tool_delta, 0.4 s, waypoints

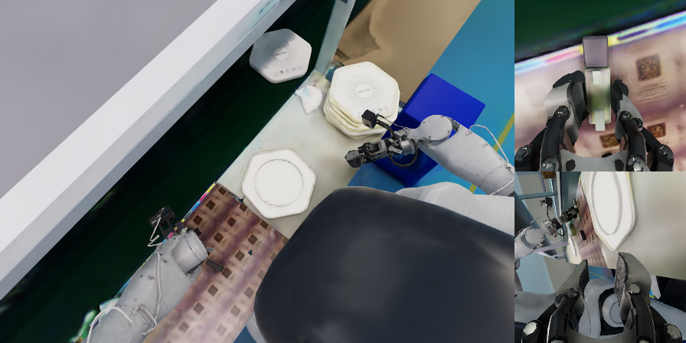R 293 852 315, -89 43 -14, 42 90 7, 30. L -233 954 83, -21 93 29, 80 0 60, 27. Camera 967, 0 95 30, 100 0 0

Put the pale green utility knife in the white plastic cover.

R500500500500500500501 L510511473500500500473
